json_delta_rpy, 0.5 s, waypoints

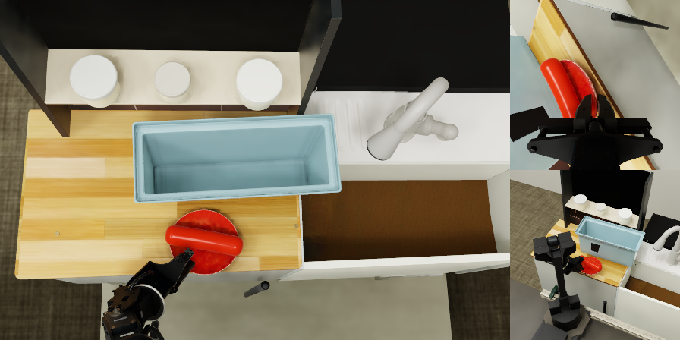R 208 53 17, 50 -38 -78, -60 50 -63, 9. Camera 147 9 850, 23 -7 -97, -2 -100 7

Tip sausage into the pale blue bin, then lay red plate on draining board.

{"arm": {"position": {"x": -11.7, "y": 5.6, "z": 27.4}, "rotation": {"roll": -6.9, "pitch": -7.4, "yaw": 2.2}, "grip": 0.00}}
